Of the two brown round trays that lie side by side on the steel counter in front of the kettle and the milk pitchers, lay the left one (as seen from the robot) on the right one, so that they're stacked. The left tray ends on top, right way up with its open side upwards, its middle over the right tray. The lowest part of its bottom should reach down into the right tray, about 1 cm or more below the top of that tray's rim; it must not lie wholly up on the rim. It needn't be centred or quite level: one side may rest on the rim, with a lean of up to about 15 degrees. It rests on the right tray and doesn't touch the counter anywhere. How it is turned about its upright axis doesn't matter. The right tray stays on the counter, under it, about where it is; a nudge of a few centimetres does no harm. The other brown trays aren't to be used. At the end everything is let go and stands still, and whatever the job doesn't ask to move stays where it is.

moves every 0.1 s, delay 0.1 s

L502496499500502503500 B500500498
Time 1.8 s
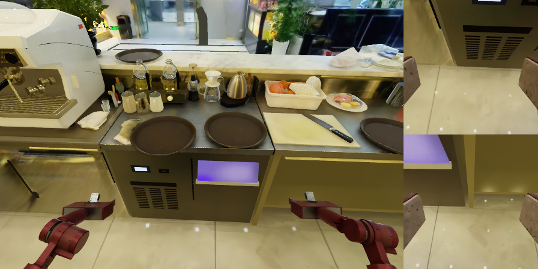C538 R604677368500566575600501498074e605641242 L398680368500568573600500500074e391641244 E500538

L505492498500505506500
L507483495500510512500
L510475492499515517500
L512469490499518521500
L513465490500520524500
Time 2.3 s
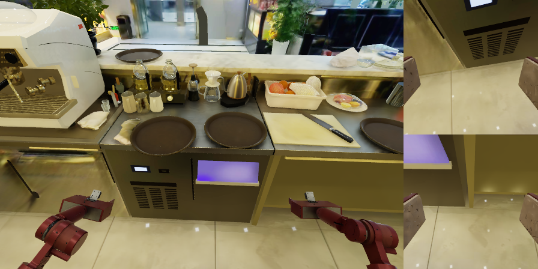C538 R604677368500566575600501498074e605641242 L401669364497568573594527479074e385639245 E500538

L514463490500520525500
L512464489499520525500
L512463490499520524500
L512463490500520525500
L513463490500520525500
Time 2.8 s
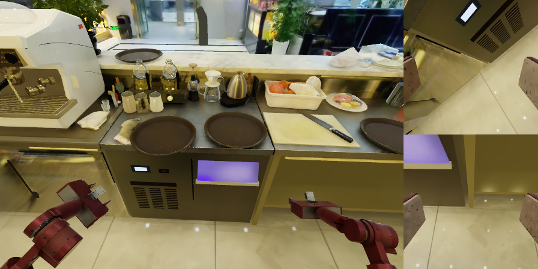C538 R604677368500566575600501498074e605641242 L407649358493566574556564448074e376634252 E500538

L514463490499520524500
L511467492500518521500
L510471493500516519500
L507480495500511514500
L505486498500507508500
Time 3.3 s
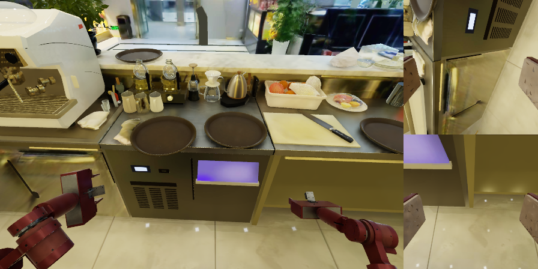C538 R604677368500566575600501498074e605641242 L412633353491564577511577437074e371628262 E500538

L504494499500504503500e505501503
L503499501e506504499
L502501500
L503500501
L503500501
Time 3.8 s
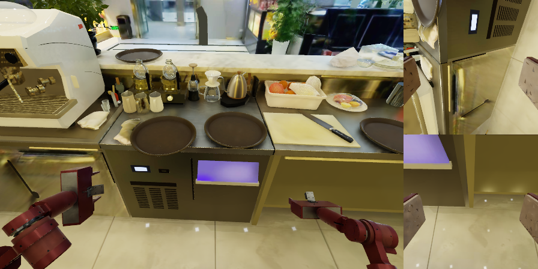C538 R604677368500566575600501498074e605641242 L412631353492564577507577437074e371627264 E500538

L502500501
hold
B504497496
B508494492
B511491490
B514489488
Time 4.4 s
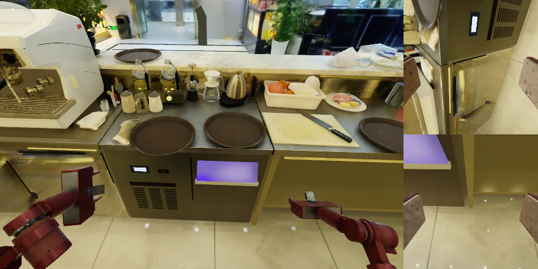C538 R605677368501566575600501498074e606641243 L414631354492564577506577437074e372627265 E500538

B515488487
B515488487
B515488486
B515488486
B514488486
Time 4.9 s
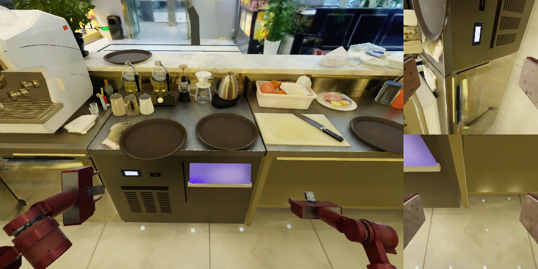C538 R606678370500566575600501499074e609642245 L415632354491564577507577437074e374628264 E500538

B514488486
B514488486
B515489486
B515489486
B515489487
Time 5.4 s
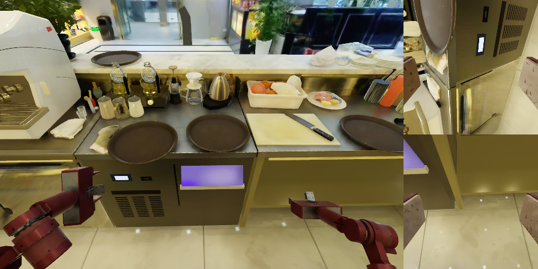C537 R605675372500566575600501499074e608639246 L415630356492564577507577437074e374625266 E500538

B515488487
B515488487
B515488486
B515488486
B514489486
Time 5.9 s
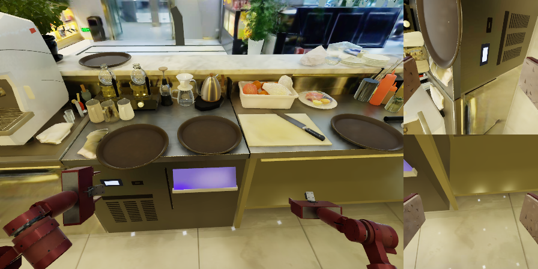C538 R609677367501566575600501498074e610642242 L418632353492564577506577437074e376628263 E500538

B514489486
B514489486
B515488486
B515488486
B515488486
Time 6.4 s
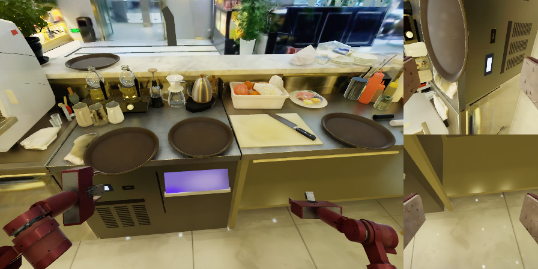C537 R604679368500566575600501499074e607644243 L414634352491564577507577437074e373630262 E500538

B515488486
B515489487
B515489487
B515489486
B514488486
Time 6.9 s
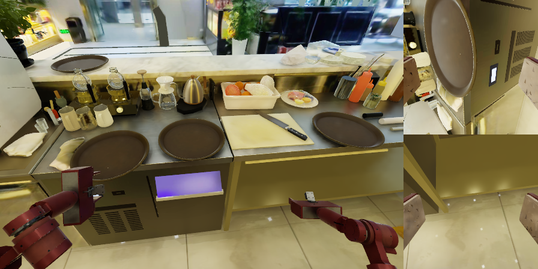C538 R605679369500566575600501499074e607643244 L414633353491564577507577437074e373629264 E500538

B514488486
B514488486
B515488486
B511492490
B507495494
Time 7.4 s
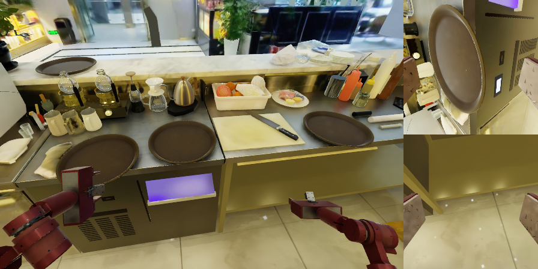C538 R603679369500566575600501498074e605644243 L413634353492564577506577437074e370630263 E500538

hold
hold
hold
hold
L495503500500500500460
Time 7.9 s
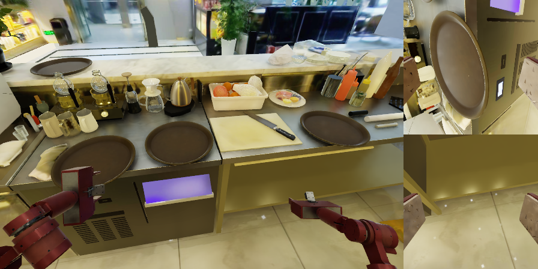C537 R603677368500566575600501498074e604641243 L412631354492564577506577437074e369627263 E500538

L490506501500500500460
L480513503500499501482
L471519504500499500494
L465522505
L463523505
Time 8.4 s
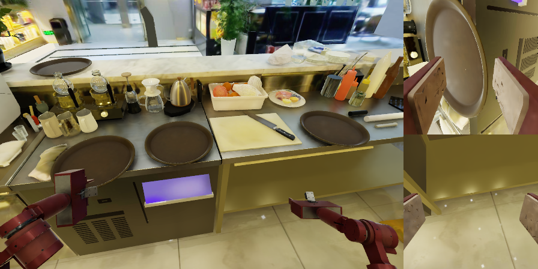C537 R603677368500566575600501498074e604641243 L400638356492563577507578437033e362627256 E500538

L464522504e482498475
L467521504e486498478
L476516502
L485510501
L493504501
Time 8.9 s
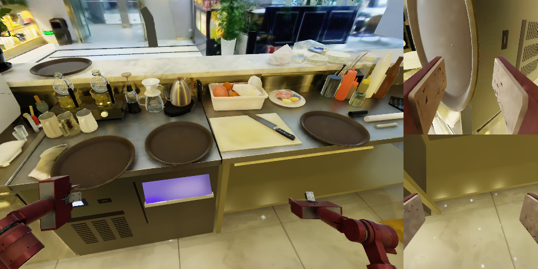C537 R603677368500566575600501498074e604641243 L386647358492563577507578437033e354625246 E500538

hold
hold
hold
L500504502
L500507505
L499511510
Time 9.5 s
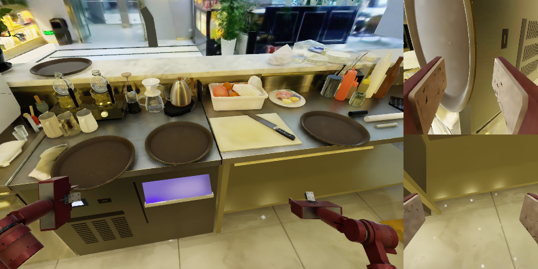C537 R603677368500566575600501498074e604641243 L385649359491563577507577437033e354625246 E500538

L498515514500501501500
L498515516
L498513517
L499510514
L499508512
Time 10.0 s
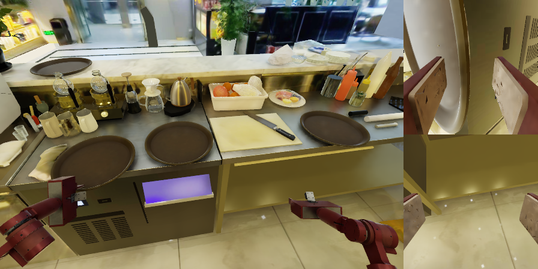C537 R603677368500566575600501498074e604641243 L383657367491564577506577437033e355626249 E500538

L499506509
L500503505
L501501502
hold
hold
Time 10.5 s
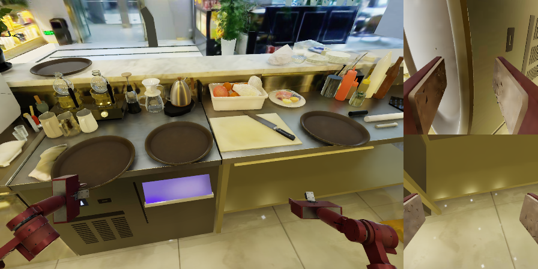C537 R603677368500566575600501498074e604641243 L383659369491564577506577437033e357626251 E500538

hold
L500500500500500500467
L500500500500500500467
L500500500500500500492
L500500500500500500492
L500500500499500500492
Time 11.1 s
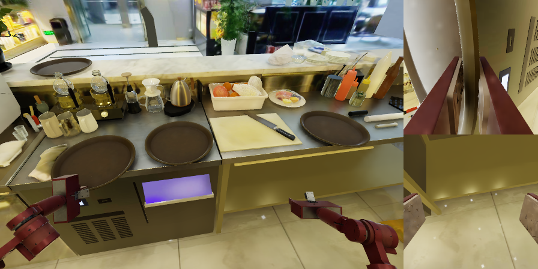C537 R603677368500566575600501498074e604641243 L383659369491563577507577437008e357626251 E500538

hold
hold
L500496499
L500491499
L500482497
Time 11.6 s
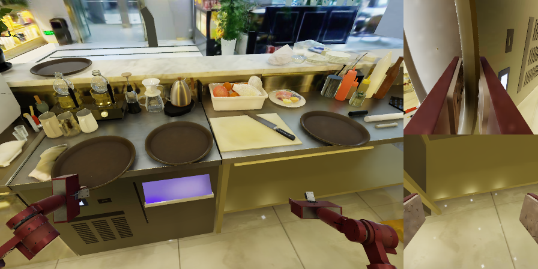C537 R603677368500566575600501498074e604641243 L384658369492565576507576436008e356625252 E500538

L501473496
L501471496
L500471496
L500478497
L500486499
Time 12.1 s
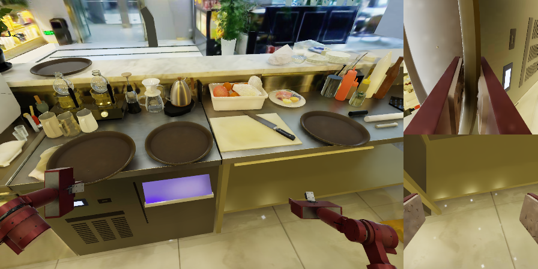C537 R603677368500566575600501498074e604641243 L385645366492565575506576435007e354623254 E500538

L501493500
L500497500
hold
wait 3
L505499503
L509500506500501499493
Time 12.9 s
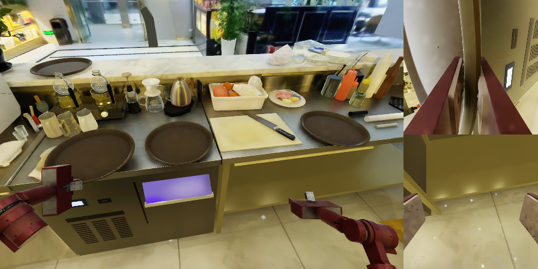C537 R603677368500566575600501498074e604641243 L385643366491565575506576435007e355622256 E500538

L519500511500503499493
L527500515500504500493
L537499520500506500493
L543499524499508500493
L545499525499508500493
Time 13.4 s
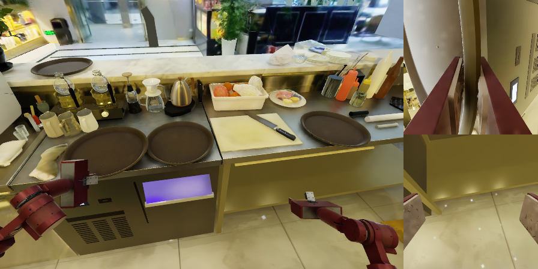C537 R603677368500566575600501498074e604641243 L401644375499566575500575434007e363622266 E500538

L546498526500507499493
L546499526499508499493
L546499526499508500493
L546498526500507500493
L546499525499508499493
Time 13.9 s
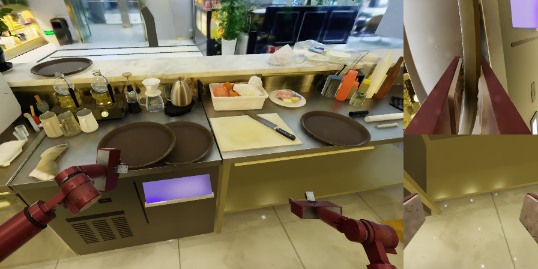C537 R603677368500566575600501498074e604641243 L425644389509567574491574434007e377618281 E500538

L546499525499508499493
L546499526499507500493
L544500524499507500493
L542500523500507500493
L533505518500505500493
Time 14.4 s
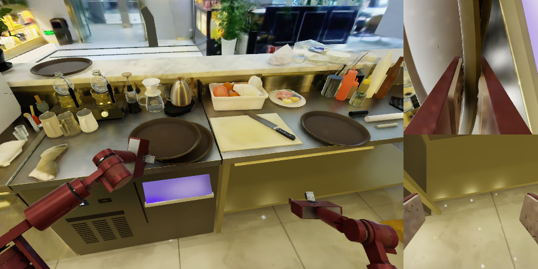C537 R603677368500566575600501498074e604641243 L449645402520568570481573434007e392611293 E500538

L525509514499504499493
L515513508
L507515504
L504513502
L501510500
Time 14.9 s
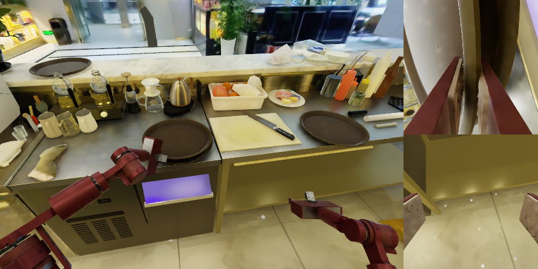C537 R603677368500566575600501498074e604641243 L457651406523568569479573435007e400608296 E500538

L500506499
L500503500
hold
hold
hold
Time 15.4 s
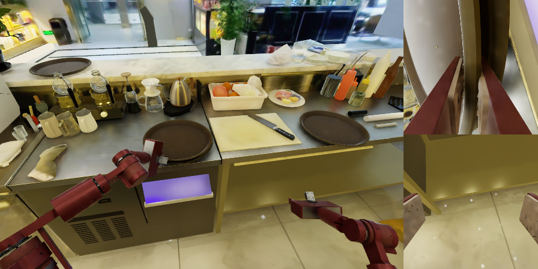C537 R603677368500566575600501498074e604641243 L457652406523568569479573435007e401609295 E500538

hold
L500500499500501500524
L500500499500501500524
L500499497500500500509
L498499495
L496499491
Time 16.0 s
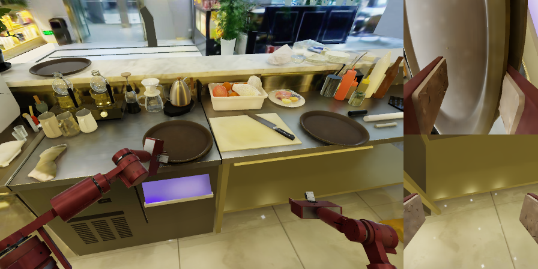C537 R603677368500566575600501498074e604641243 L457650406524568570479574436031e399609295 E500538

L495499488
L494497483
L493495480
L490491474
L488487469
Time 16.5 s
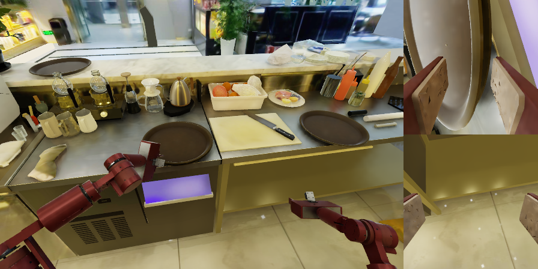C537 R603677368500566575600501498074e604641243 L454646396524567570479574436031e393613291 E500538

L487486468
L488485469
L491489477
L494494485
L498497493
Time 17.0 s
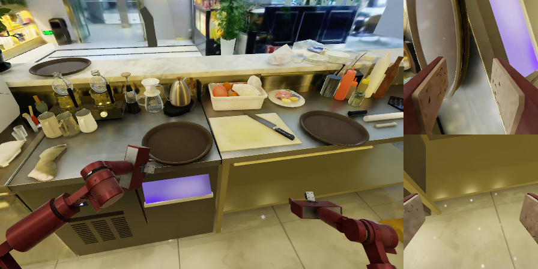C537 R603677368500566575600501498074e604641243 L449640382524567570479574436031e385617285 E500538

L499500498
hold
hold
hold
hold
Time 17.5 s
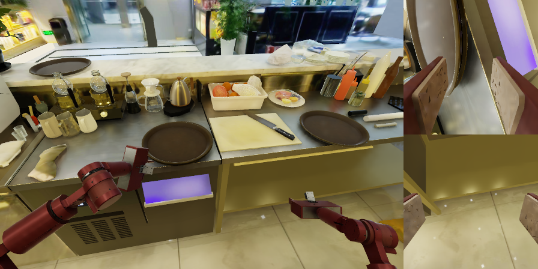C537 R603677368500566575600501498074e604641243 L449639382524567570479574436031e384618285 E500538

hold
hold
hold
hold
hold
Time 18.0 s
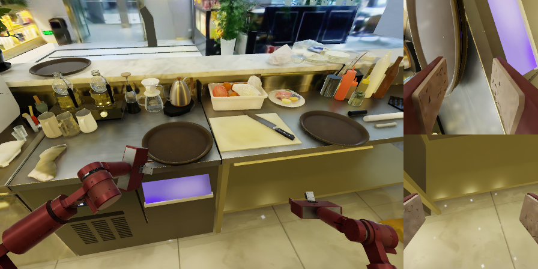C537 R603677368500566575600501498074e604641243 L449639382524567570479574436031e384618285 E500538

hold
hold
hold
hold
hold
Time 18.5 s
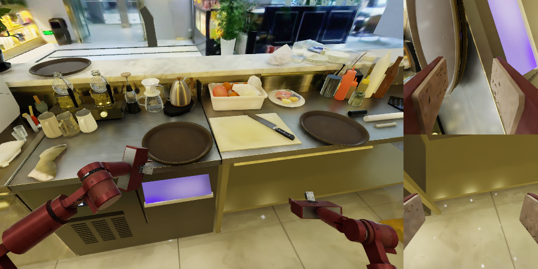C537 R603677368500566575600501498074e604641243 L449639382524567570479574436031e384618285 E500538

done
